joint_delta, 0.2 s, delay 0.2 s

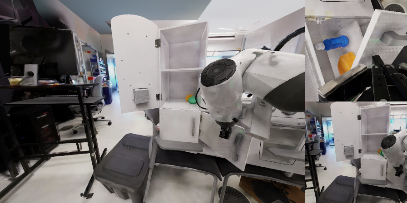R joints 3 40 3 -119 -86 135 55, 580 -59 145, 28 -64 -71, -33 63 -70, 0. Camera 313 370 380, 92 -30 -24, -31 -95 -3

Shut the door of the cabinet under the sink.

R466497439486309566573499
